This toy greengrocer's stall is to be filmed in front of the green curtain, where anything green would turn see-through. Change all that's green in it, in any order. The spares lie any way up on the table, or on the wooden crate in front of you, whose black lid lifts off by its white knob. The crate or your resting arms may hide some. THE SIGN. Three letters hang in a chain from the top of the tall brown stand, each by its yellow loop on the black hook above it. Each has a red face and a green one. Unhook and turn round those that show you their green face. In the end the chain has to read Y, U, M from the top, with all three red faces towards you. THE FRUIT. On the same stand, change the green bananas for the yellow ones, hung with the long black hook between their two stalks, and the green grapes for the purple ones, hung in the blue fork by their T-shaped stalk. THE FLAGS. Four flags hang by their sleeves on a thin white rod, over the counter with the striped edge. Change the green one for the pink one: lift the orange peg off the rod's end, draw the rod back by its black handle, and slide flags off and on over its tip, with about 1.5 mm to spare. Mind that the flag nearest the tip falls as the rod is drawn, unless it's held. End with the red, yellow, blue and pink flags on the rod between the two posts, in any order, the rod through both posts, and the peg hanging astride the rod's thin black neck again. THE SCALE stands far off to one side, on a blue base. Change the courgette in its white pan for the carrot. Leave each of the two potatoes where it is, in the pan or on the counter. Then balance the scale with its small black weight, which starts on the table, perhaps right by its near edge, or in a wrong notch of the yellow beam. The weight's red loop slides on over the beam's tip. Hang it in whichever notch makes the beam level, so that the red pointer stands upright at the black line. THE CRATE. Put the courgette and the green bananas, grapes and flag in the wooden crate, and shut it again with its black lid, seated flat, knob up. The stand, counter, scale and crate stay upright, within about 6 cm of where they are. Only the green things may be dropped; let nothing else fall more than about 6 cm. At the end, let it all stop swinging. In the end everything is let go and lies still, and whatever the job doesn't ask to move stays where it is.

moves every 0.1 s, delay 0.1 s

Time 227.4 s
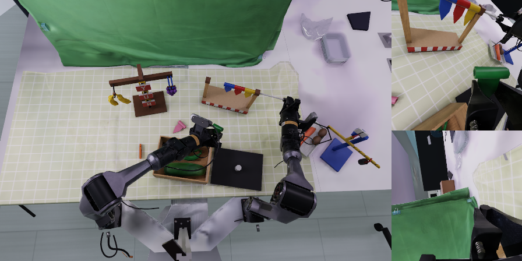C572 R616712351522535591485594468017 L533720316568566532570457443029

L475519478488497514490
L480516482491497511490
L475516484491495513490
L469516485491493515490
L475513487493494512490
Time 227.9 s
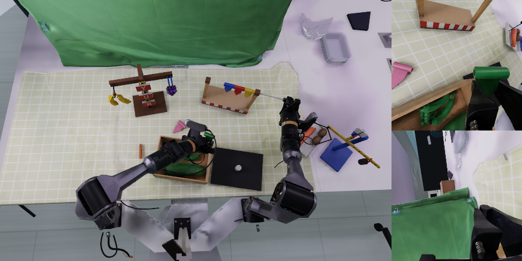C572 R616712351522535591485594468017 L524725310555580525579461453029

L471512489494493513490
L466512490495491514490
L472509492496492512490
L469507494497490512490
L464506495497488514490
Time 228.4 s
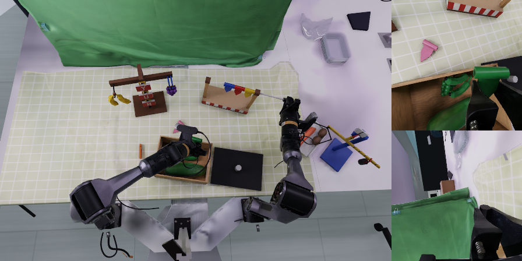C572 R616712351522535591485594468017 L512727306537590525590472466029

L471505495498491511490
L468504497499489512490
L464503498500487513490
L471502498500489510490
L470505500501489510490
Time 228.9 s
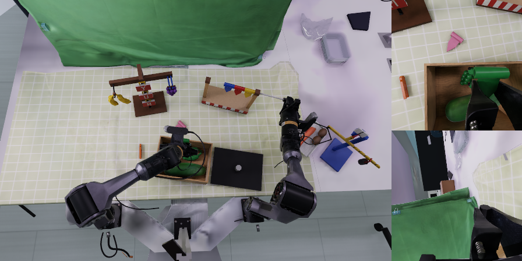C572 R616712351522535591485594468017 L499727305518594528597487482029

L468509500502488511490
L474521500502490509490
L484529499501494507490
L493528498500497504490
L500526498
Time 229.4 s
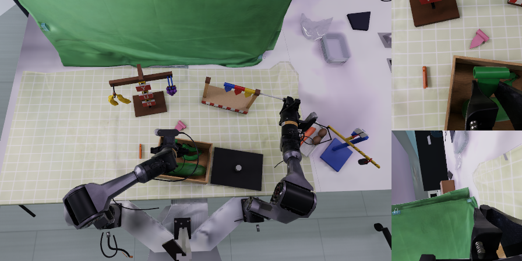C572 R616712351522535591485594468017 L489732304503595531600498495029

L503524498
L504522498
L503520498
L503515497
L502513497
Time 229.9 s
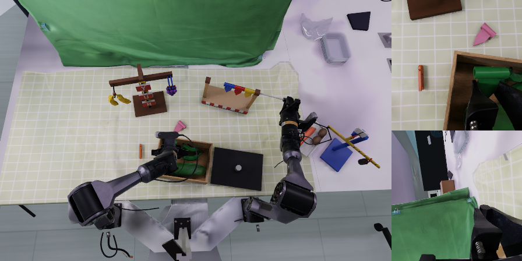C572 R616712351522535591485594468017 L489739304503595532600498497029

L502513498
L502514498
L502515498
L502515498499502500490
L502512497
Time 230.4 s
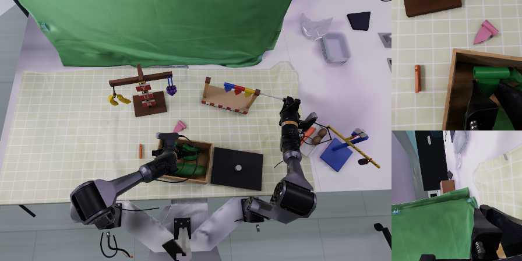C572 R616712351522535591485594468017 L489742304503595532600498496029

L501509498
L500507498
L500506499
L500506499
L500506499
